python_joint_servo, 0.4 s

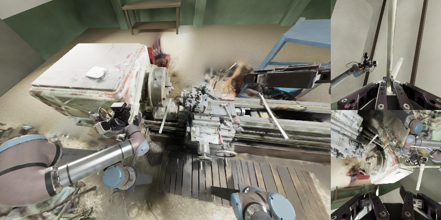R joints 101 -114 72 -98 -53 -4, 279 -97 968, 50 71 -50, -65 69 32, 60. L joints 43 -105 131 -258 -114 46, 230 236 859, 8 -70 71, 20 71 67, 12. Camera 31 77 1162, 54 14 -83, 14 -99 -7
right.servo_j([1.759, -1.995, 1.251, -1.708, -0.917, -0.065])
right.gripper.move(0.060)
left.servo_j([0.754, -1.831, 2.294, -4.502, -1.994, 0.811])
left.gripper.move(0.012)

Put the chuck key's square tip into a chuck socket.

right.servo_j([1.755, -1.999, 1.253, -1.707, -0.921, -0.064])
left.servo_j([0.761, -1.824, 2.284, -4.485, -1.991, 0.788])
left.gripper.move(0.000)
